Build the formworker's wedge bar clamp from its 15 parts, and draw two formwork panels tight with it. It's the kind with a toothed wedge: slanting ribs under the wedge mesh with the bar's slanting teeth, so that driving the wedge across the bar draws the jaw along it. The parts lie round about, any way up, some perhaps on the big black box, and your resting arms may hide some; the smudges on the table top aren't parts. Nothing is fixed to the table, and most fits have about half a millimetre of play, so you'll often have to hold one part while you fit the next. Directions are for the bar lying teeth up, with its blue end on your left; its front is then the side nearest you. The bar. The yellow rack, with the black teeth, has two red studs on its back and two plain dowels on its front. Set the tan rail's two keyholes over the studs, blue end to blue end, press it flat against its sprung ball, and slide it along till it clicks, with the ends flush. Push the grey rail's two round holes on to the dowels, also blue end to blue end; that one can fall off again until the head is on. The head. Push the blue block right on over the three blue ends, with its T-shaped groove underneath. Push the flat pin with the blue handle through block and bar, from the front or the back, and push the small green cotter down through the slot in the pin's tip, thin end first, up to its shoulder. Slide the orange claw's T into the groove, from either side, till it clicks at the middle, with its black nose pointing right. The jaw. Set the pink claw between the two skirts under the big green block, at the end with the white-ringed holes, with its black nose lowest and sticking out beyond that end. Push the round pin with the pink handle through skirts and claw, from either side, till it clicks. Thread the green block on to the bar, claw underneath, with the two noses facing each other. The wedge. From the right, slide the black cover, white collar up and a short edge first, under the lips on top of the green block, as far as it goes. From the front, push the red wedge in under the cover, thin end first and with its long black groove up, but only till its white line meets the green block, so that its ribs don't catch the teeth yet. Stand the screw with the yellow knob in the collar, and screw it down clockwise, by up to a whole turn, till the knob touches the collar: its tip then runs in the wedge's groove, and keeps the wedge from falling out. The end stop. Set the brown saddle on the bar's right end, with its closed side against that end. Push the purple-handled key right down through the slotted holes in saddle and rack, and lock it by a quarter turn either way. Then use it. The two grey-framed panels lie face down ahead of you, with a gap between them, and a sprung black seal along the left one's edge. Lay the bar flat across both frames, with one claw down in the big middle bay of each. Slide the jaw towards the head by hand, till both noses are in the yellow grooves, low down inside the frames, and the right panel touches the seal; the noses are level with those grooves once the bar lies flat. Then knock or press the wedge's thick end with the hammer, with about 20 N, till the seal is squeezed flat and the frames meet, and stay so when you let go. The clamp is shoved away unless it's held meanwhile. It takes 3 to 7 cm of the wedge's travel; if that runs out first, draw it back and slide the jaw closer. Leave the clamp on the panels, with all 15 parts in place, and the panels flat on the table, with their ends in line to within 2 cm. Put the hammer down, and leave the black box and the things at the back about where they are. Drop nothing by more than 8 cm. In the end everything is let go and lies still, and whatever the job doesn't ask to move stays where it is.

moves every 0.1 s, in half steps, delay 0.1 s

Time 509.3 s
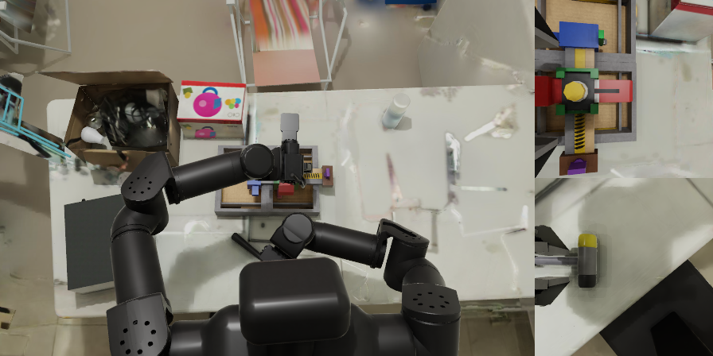C571 R504819285502600498438500421024e574748282 L510787355501596527600500497090e435714307

R500410509e522460548
R501406507e522448560
R505444512
R504484509
R505500503
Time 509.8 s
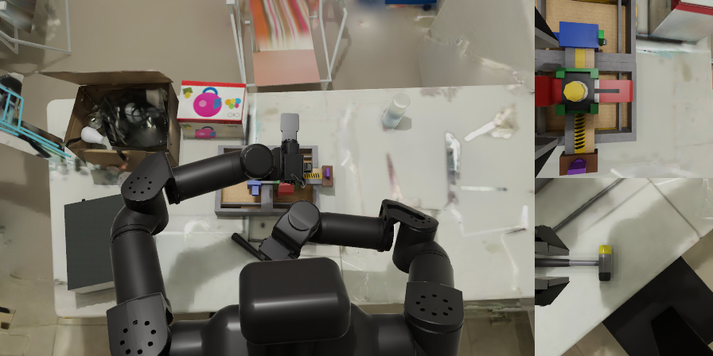C571 R504799285501600499438500422024e578740291 L510787355501596527600500497090e435714307

R503500504
R503500504
R503500504
R503500504
R503500504
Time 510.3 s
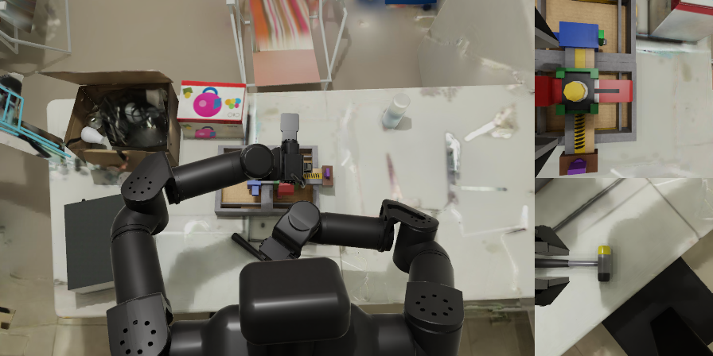C571 R504799285501600499438500422024e578740291 L510787355501596527600500497090e435714307

hold
hold
hold
hold
hold
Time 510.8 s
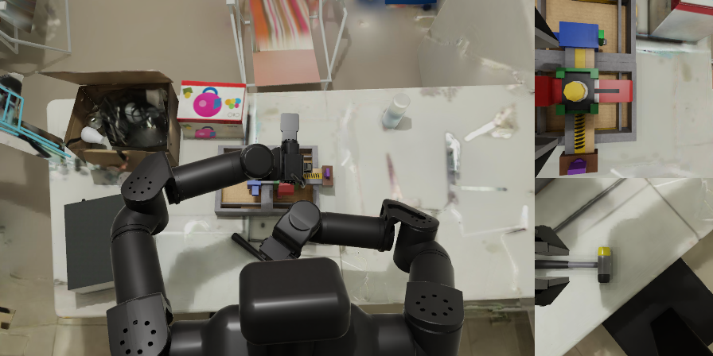C571 R504799286502600499438500422024e579740291 L510787355501596527600500497090e435714307

hold
hold
hold
hold
hold
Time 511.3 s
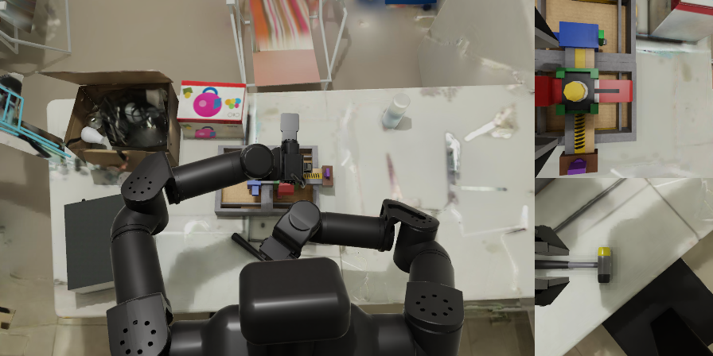C571 R504799286502600499438500422024e579740291 L510787355501596527600500497090e435714307

done
